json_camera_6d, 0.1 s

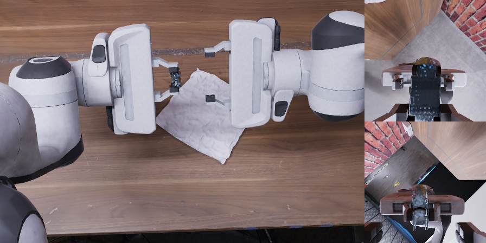R 54 -84 867, -100 5 -2, 4 94 35, 76. L -17 -78 855, 100 -5 2, -4 -94 -34, 29. Camera 1048, 0 -42 -91
{"right": {"position": [0.054, -0.084, 0.867], "rotation": [-0.034, -0.344, 0.938, 0.038, 0.938, 0.345], "gripper": 0.076}, "left": {"position": [-0.017, -0.078, 0.855], "rotation": [-0.035, -0.342, 0.939, -0.040, -0.938, -0.343], "gripper": 0.029}}

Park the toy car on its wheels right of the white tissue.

{"right": {"position": [0.037, -0.087, 0.871], "rotation": [-0.011, -0.359, 0.933, 0.036, 0.932, 0.360], "gripper": 0.077}, "left": {"position": [-0.016, -0.078, 0.855], "rotation": [-0.036, -0.341, 0.939, -0.038, -0.939, -0.342], "gripper": 0.023}}
